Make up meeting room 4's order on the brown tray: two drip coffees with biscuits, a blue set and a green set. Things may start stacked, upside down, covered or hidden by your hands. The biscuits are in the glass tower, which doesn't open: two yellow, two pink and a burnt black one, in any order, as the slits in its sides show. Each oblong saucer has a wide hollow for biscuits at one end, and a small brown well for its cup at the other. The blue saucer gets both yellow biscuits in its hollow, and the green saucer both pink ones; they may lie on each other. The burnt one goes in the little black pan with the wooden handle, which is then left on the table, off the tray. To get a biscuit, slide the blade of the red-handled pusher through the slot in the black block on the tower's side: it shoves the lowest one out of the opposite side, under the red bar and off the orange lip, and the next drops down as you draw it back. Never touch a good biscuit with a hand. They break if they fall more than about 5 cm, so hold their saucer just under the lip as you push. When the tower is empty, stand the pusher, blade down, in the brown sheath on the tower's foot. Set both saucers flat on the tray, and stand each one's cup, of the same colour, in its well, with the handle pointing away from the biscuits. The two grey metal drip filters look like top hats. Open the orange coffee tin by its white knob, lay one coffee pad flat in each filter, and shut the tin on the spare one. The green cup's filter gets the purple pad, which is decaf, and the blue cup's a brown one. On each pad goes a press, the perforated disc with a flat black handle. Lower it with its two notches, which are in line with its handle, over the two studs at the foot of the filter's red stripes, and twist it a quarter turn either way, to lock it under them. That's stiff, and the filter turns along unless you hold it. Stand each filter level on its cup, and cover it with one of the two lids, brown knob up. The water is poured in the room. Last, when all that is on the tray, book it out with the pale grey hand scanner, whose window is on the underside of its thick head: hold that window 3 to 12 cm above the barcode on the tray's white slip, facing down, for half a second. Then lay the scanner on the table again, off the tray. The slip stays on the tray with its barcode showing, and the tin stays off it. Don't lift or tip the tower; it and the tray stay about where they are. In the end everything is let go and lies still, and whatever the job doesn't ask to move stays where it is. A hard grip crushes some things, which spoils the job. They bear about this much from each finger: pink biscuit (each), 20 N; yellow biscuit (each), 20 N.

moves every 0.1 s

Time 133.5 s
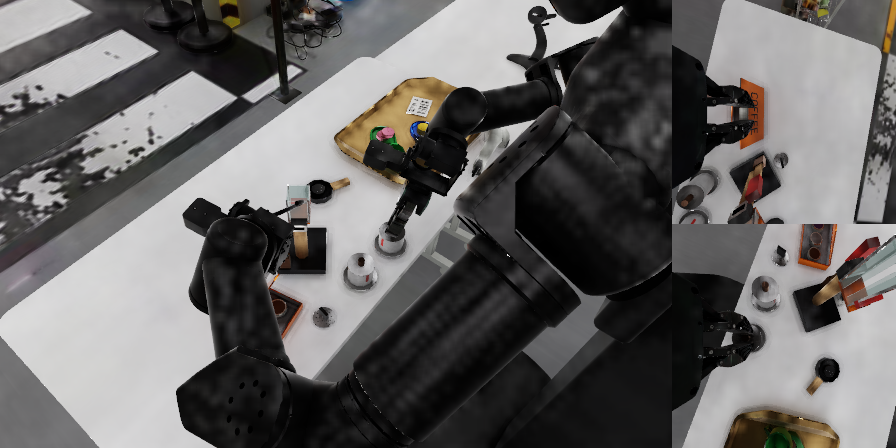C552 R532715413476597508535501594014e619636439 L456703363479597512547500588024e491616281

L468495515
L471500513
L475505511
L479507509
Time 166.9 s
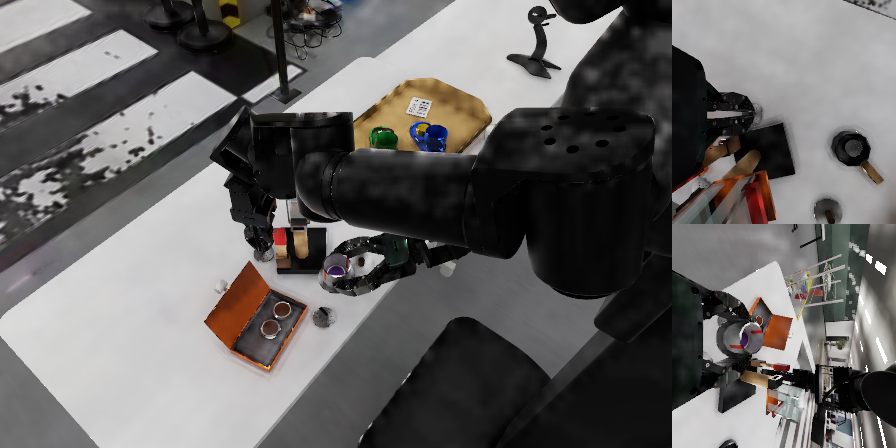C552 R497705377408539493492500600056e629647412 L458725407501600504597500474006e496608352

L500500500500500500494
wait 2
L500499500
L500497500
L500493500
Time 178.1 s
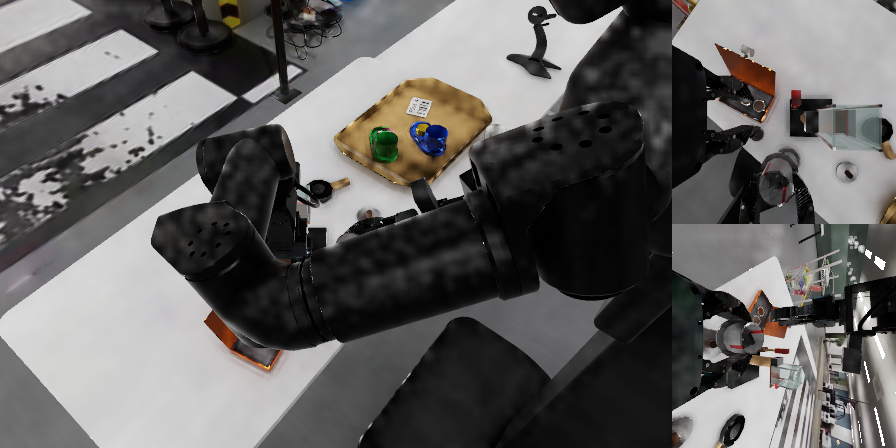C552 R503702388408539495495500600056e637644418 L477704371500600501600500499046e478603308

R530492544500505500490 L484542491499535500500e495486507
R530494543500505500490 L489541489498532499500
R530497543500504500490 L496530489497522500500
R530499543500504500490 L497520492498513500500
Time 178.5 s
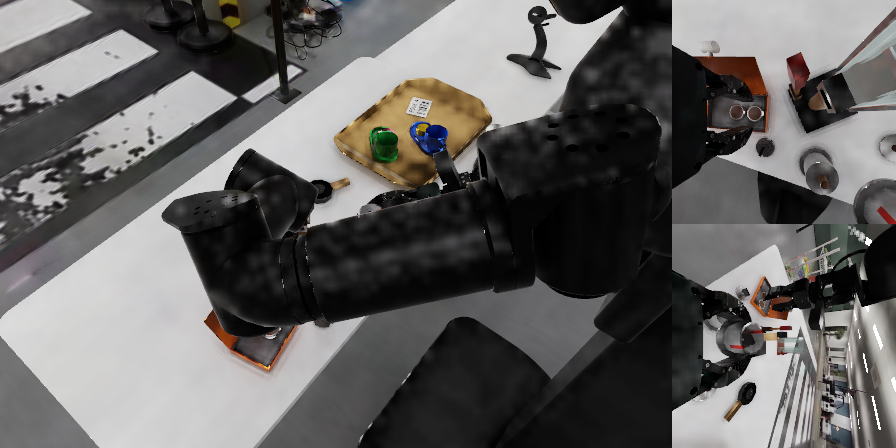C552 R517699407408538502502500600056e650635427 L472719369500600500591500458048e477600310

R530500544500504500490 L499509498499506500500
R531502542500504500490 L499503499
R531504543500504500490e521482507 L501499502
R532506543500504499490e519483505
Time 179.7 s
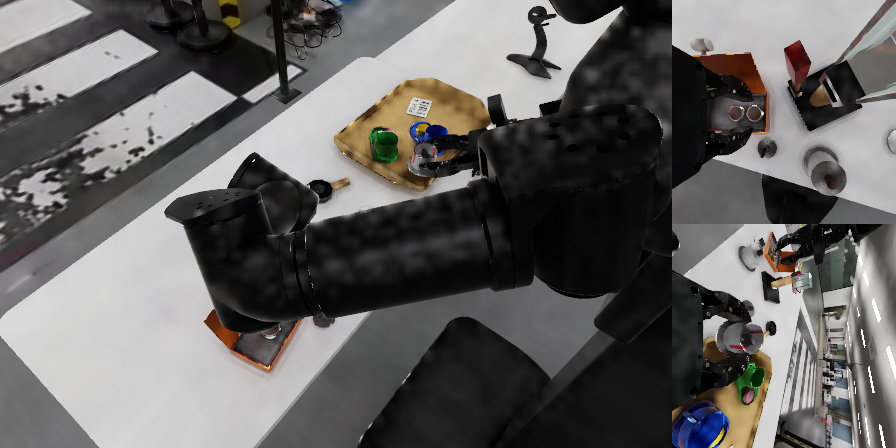C552 R551702457409538516518501598056e665617437 L471721368499600499589500455048e477600311

R518501524e505496498
R513502517
R506501510
R503501505
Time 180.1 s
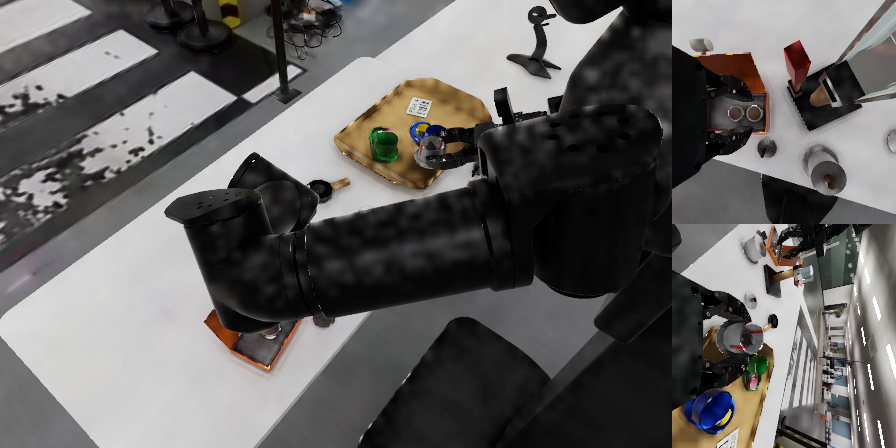C552 R555703463409538517519501598056e666616437 L471721368499600499589500455048e477600312

R501500501
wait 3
R497500505 L500506500
R494501508 L500511501
R487502516500501500490 L501519499501500499500
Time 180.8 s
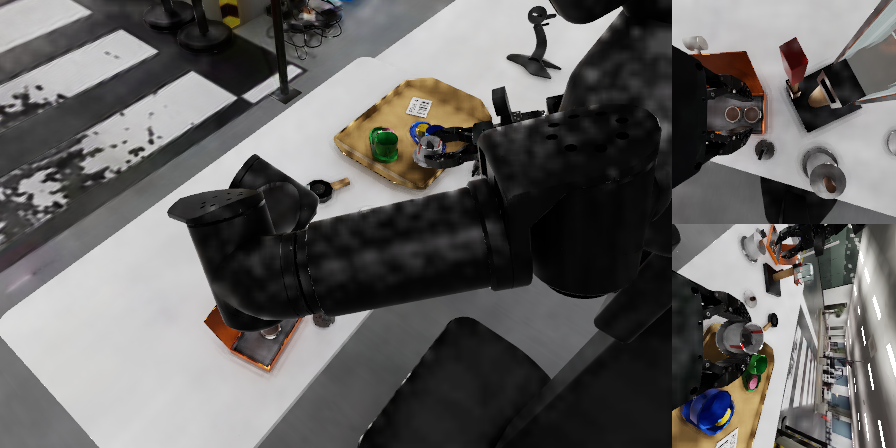C552 R554703465409538518519501598056e665617437 L471723370500600500589501455048e477601312

R481502523 L501523498
R476501529501502500490 L500520495
R474501532 L501514496
R473502532500502500490 L500507497499500500460
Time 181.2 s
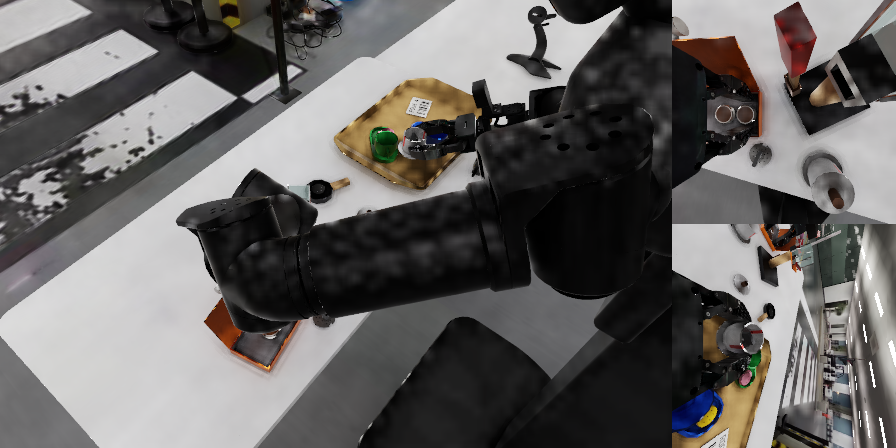C552 R545705475410539519521501598056e659622438 L472729369500600501589500455044e479604314

R473502533 L500504497499500500460
R473501533 L500502497499500500460
R473502533501502500490 L500502497500500500462
R478504527 L500502497500500500462
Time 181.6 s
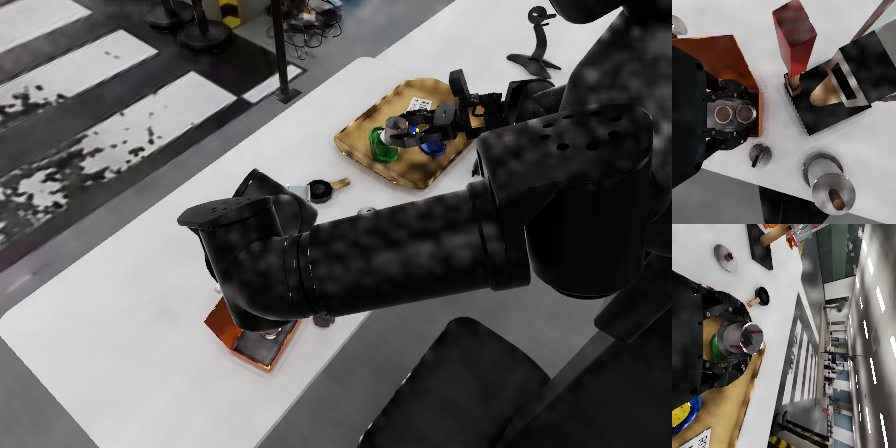C552 R535706487410539521523501597056e649628439 L472729369500600501589500455038e479605314

R482506520 L500502497500500500462
R490510512 L500502497
R494511507 L500502497
R498509502 L500502497
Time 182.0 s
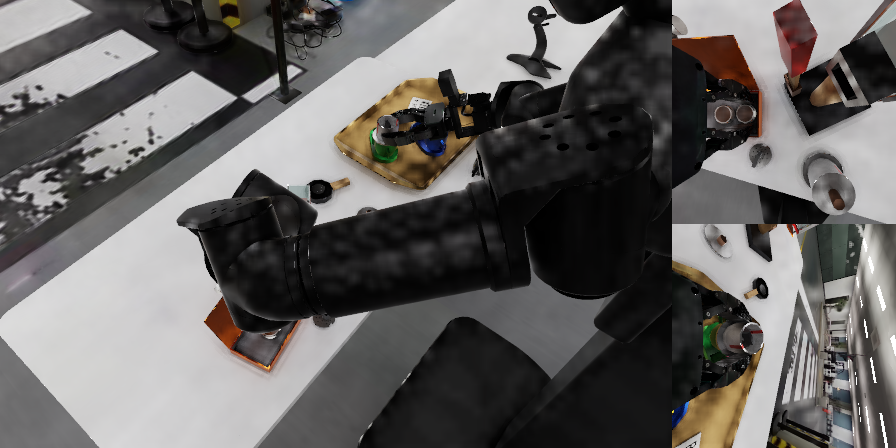C552 R531710491410539522524501597056e642631439 L472729370500600501589500455038e479605314

R499505501 L500502497
R499502501500500500524 L500502497
R499502500500500499524 L500502497
R500502500500500499522 L500502497
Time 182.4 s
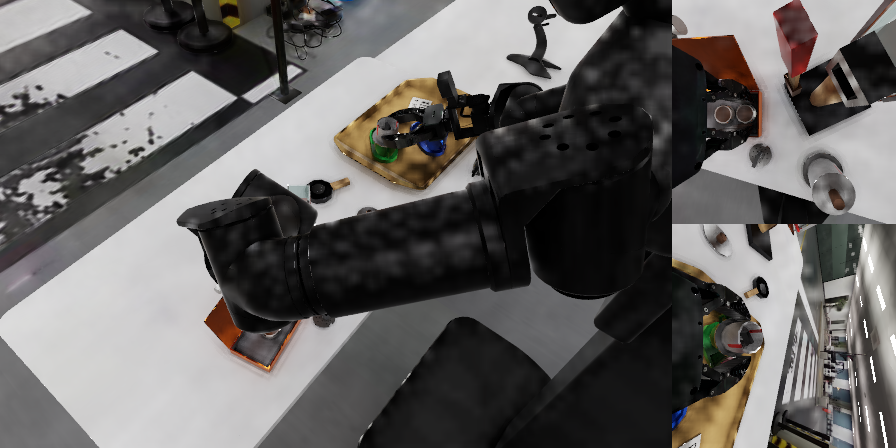C552 R531711491410539522524501597072e641632439 L472729370500600501589500455038e479605314

R500502500500500499511 L500502497
L500502497
L500502497
L500502497
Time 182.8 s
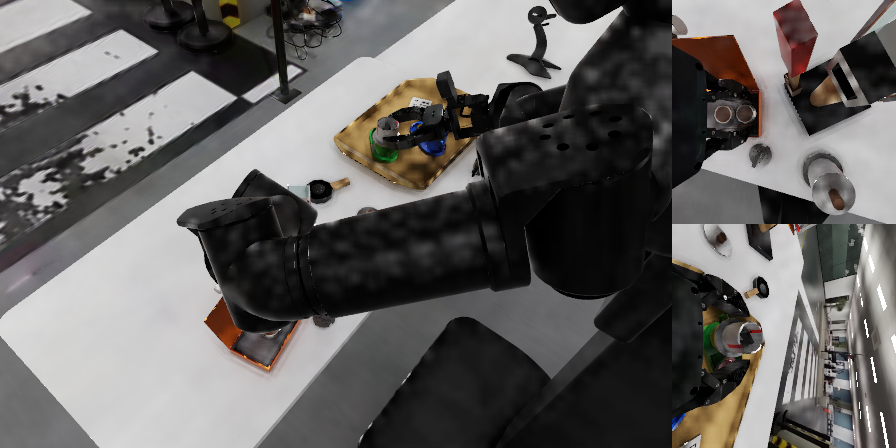C552 R531711491411539522524501597079e641632439 L472729370500600501589500455038e479605314

L500502497
L500502497
L500502497
L500502497
L500502497
L500502497
L500502497
L500502497
L500502497
L500502497
L500502497
L500502497
L500502497
L500502497
L500502497
R500497500 L500502497
R500493500 L500502497
R500486499 L500502497
R501483499 L500502497
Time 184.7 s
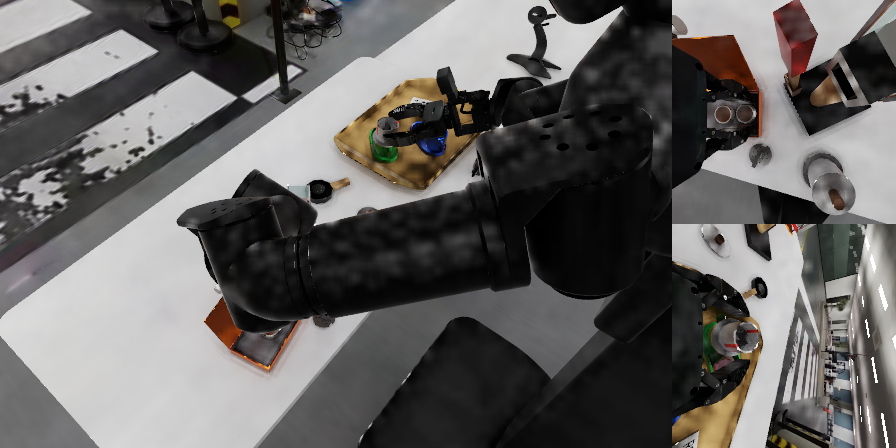C552 R531707492411540522524500597079e644629440 L472729370500600501589500455039e479605314

R500475495 L500502497
R500469491500499499500 L500502497
R499467476500497497490 L500502497
R497468466499497496490 L500502497
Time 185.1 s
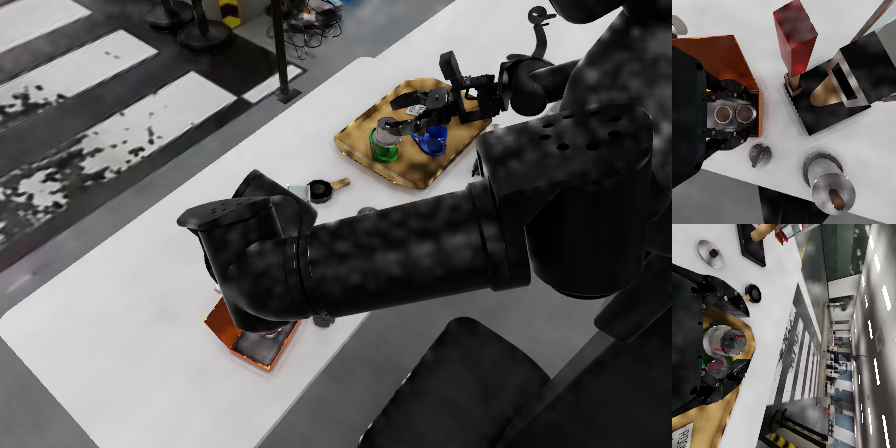C552 R531696487412543521523499597075e652621445 L472729370500600501589500455039e479605314

R495477448498496495483 L500502497
R495483438499495494488 L500502497
R495493430498494493485 L500502497
R495499428497494493490 L500502497
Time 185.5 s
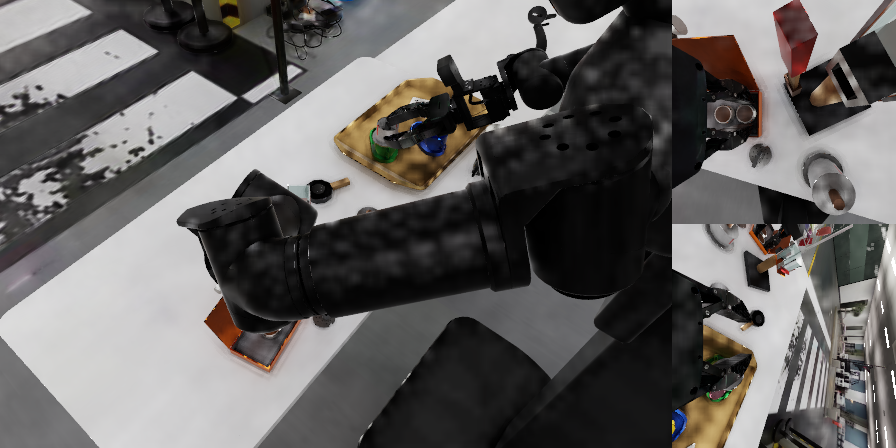C552 R529691464416551516518498598059e657615447 L472729370500600501589500455039e479605314

R495504428498495493487e501510491 L500502497
R495507429498495493491e498517487 L500502497
R494509428497495493488 L500502497
R494510430498495494491 L500502497
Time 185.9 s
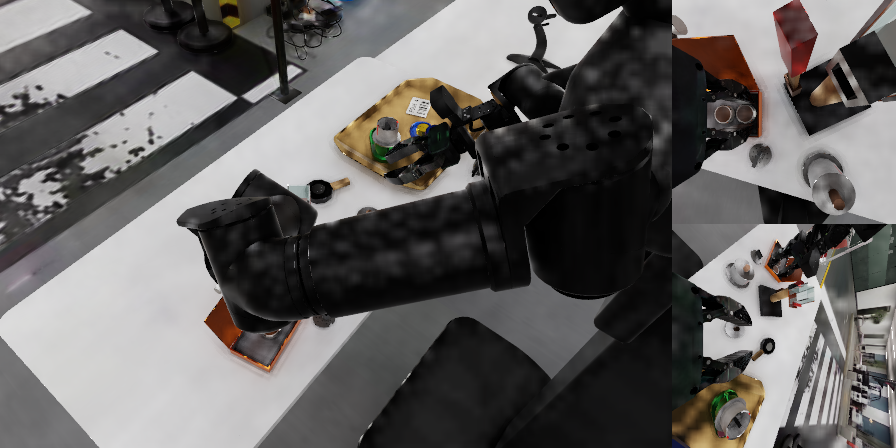C552 R528695437421561511511498599046e656621442 L472729370500600501589500455039e479605314

R492510430498496494488 L500502497
R493512430497496493491 L500502497
R492512431498495494490 L500502497
R493513432498495494493 L500502497
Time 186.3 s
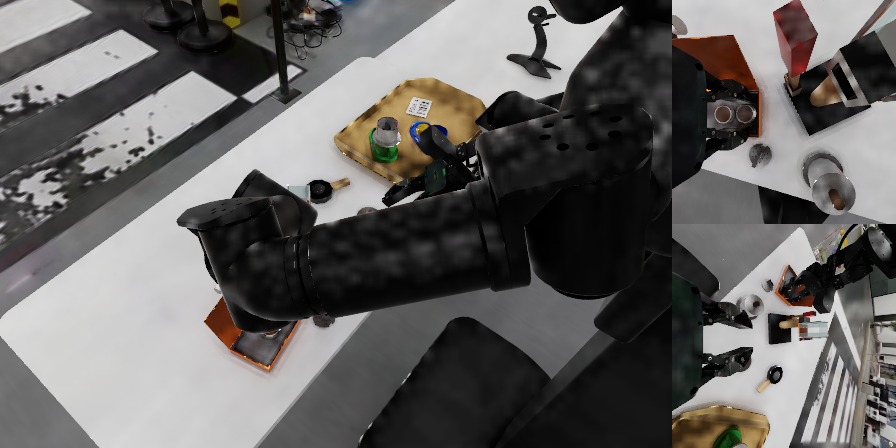C552 R526701410428569506506498600034e649632434 L472729370500600501589500455039e479605314

R494512438498496494494 L500502497
R494510447498496495500 L500502497
R495507464499497497500 L500502497
R497505476499499498500e492511482 L500502497
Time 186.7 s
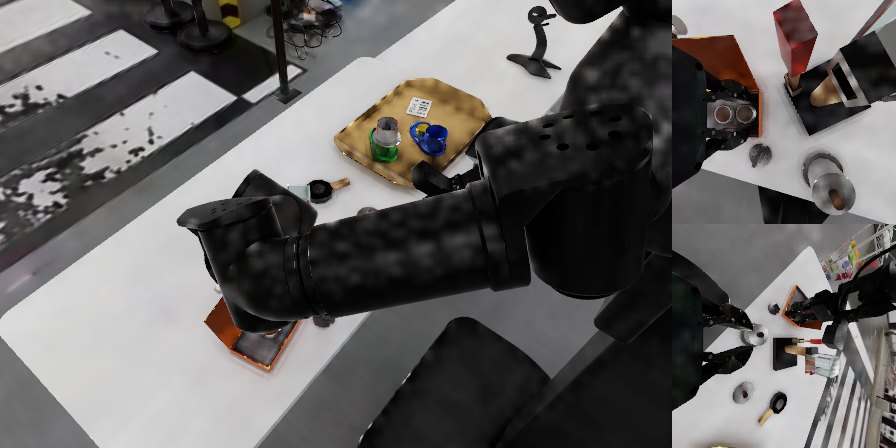C552 R525705392432573501501499600030e642639426 L472729370500600501589500455039e479605314

R498502489e497506488 L500502497
R500501494 L500502497
L500502497
L500502497
L500502497
L500502497
L500502497
L500502497
L500502497
L500502497
L500502497
L500502497
L500502497
L500502497
L500502497
L500502497
L500502497
L500502497
R493502501 L500502497
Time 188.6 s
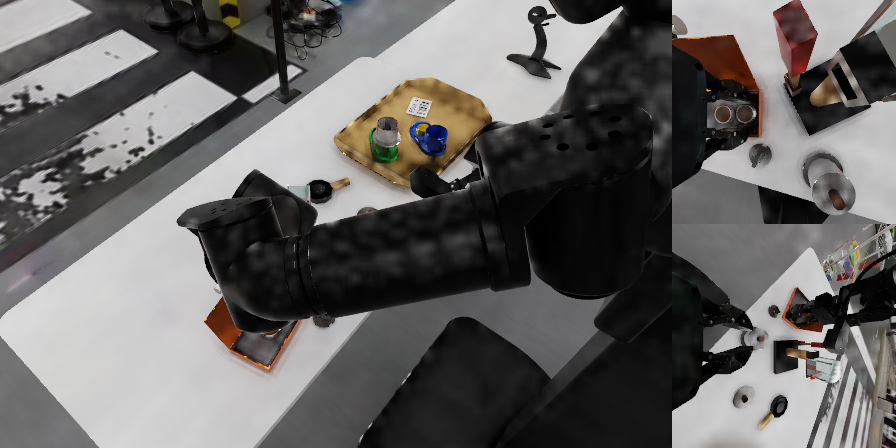C552 R524705390433574501501500600030e640641423 L472729370500600501589500455039e479605314

R486503501 L500502497
R475507502 L500502497
R469512502500499499500 L500502497
R474515503 L500502497
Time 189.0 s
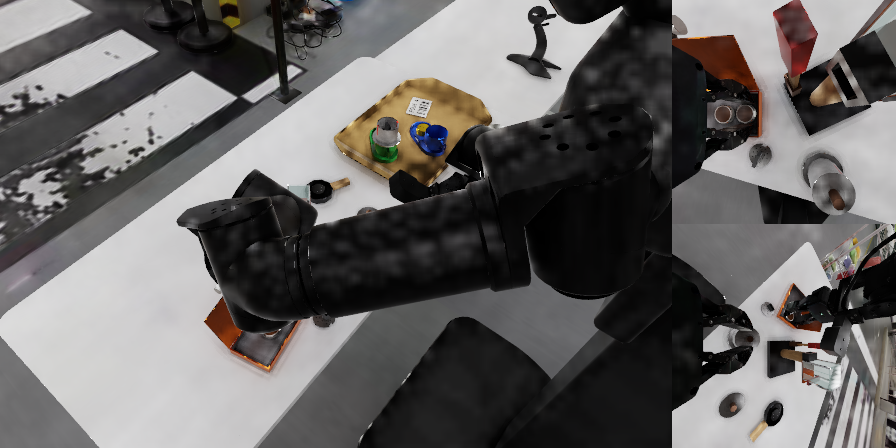C552 R515709390433574500501501600030e633644422 L472729370500600501589500455039e479605314

R481516503 L500502497
R492514501 L500502497
R497509499 L500502497
R500505499500499500469 L500502497
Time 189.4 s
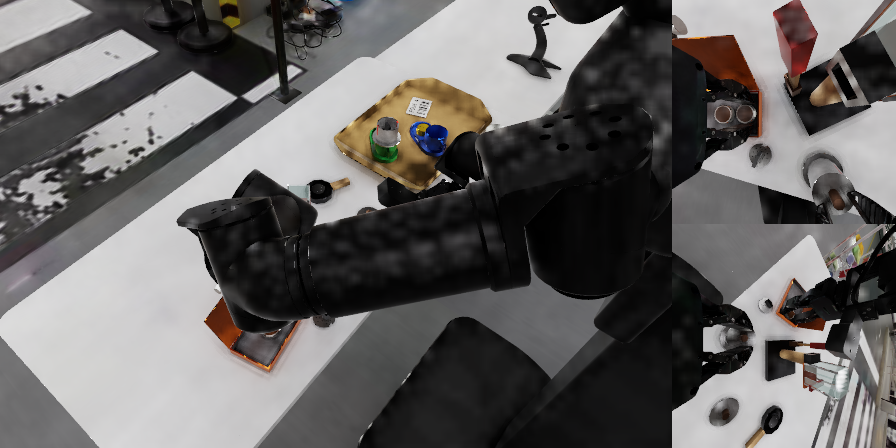C552 R512714391434575500501500600026e629645421 L472729370500600501589500455039e479605314

R500502500500499500469 L500502497
R499500501500500500478 L500502497
R500500501500500500486 L500502497
R500500501501500500486 L500502497
R500500501501500500486 L500502497
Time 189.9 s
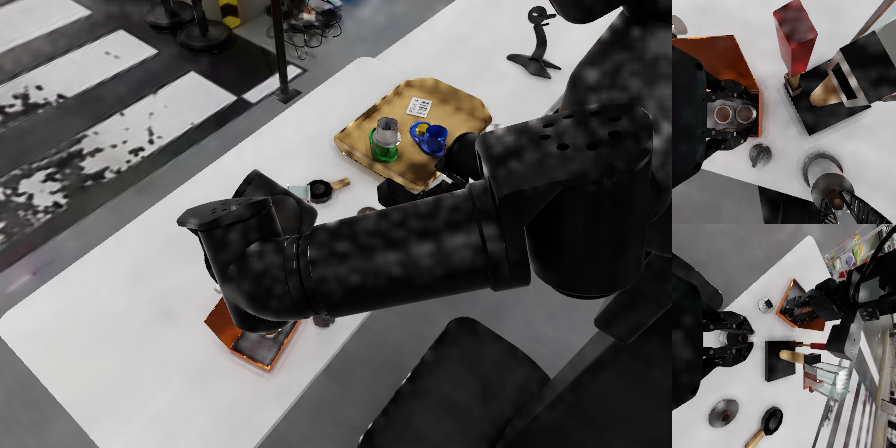C552 R512714391433575500501500600014e629645421 L472729370500600501589500455039e479605314

L500502497
L500502497
L500502497
L500502497
L500502497
L500502497
L500502497
L500502497
L500502497
L500502497
L500502497
R500499500 L500502497
R500497500 L500502497
R500494500 L500502497
R499491500 L500502497
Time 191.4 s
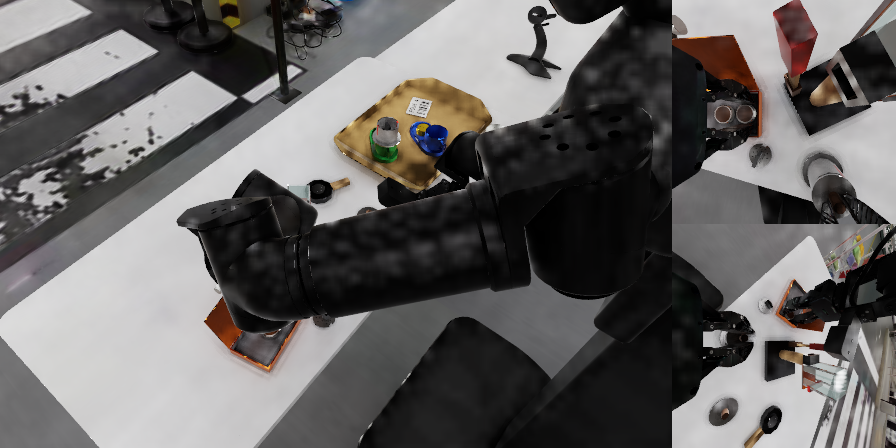C552 R512713391434575501501500600014e629645421 L472729370500600501589500455039e479605314

R500488504 L500502497
R502486507 L500502497
R506486519500502501490 L500502497
R509486528499504501490 L500502497
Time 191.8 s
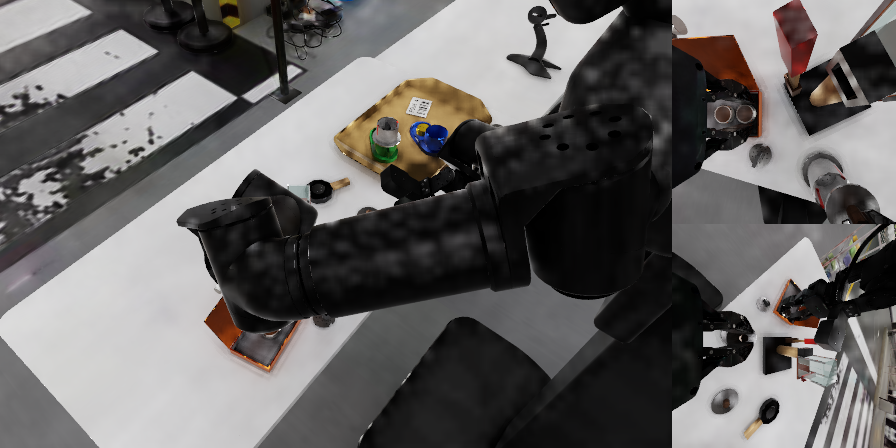C552 R513708395433574501502500600014e631643424 L472729370500600501589500455039e479605314

R515488541500506500490 L500502497
R518487550500507500490 L500502497
R521487556500507500490 L500502497
R520486557500507500490 L500502497
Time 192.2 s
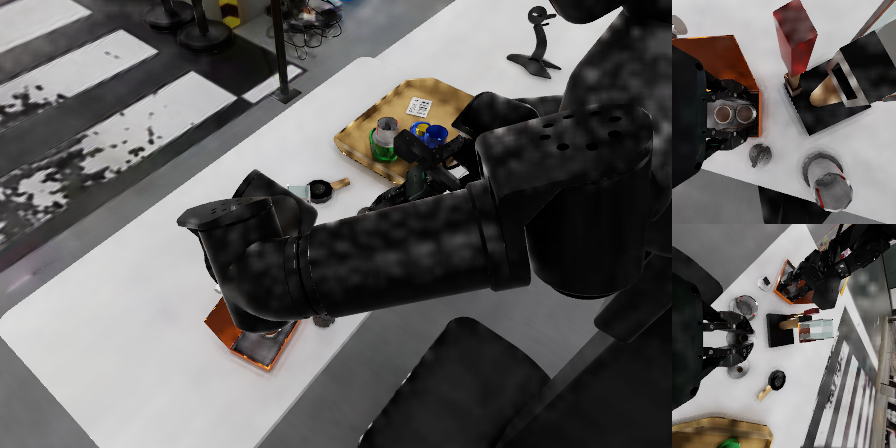C552 R521703415434575507511500599014e640637431 L472729370500600501589500455039e479605314

R520486557500507500490 L500502497
R520486556500507501490e525481512 L500502497
R521487557501507501490e525481511 L500502497
R522488556500507500490 L500502497
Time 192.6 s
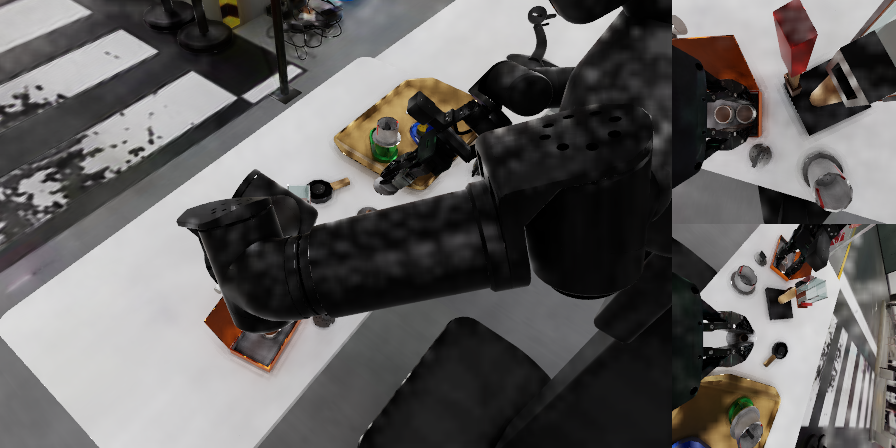C552 R529697437434574513520501598014e650629437 L472729370500600501589500455039e479605314

R521487557500507500490 L500502497
R521486558501508500490 L500502497
R519489551500507500490 L500502497
R517491544500505500490 L500502497
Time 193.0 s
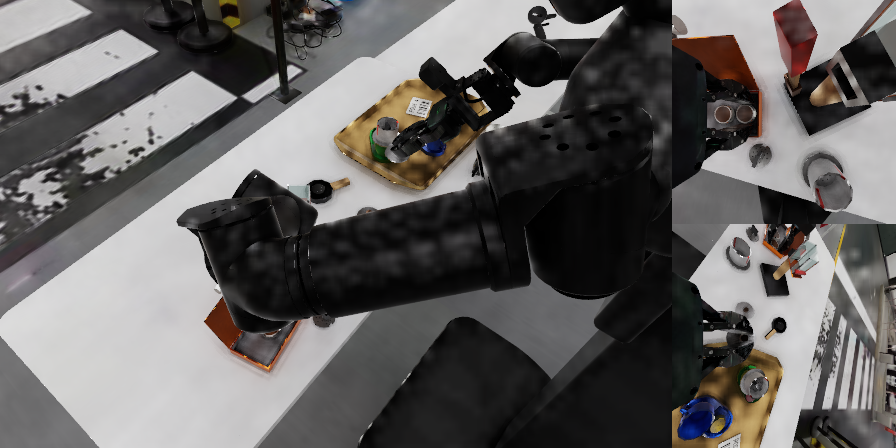C552 R536693458436574519529501596014e656621442 L472729370500600501589500455039e479605314

R512494531500504500490 L500502497
R508496521500503500490 L500502497
R504498508 L500502497
R502499503 L500502497
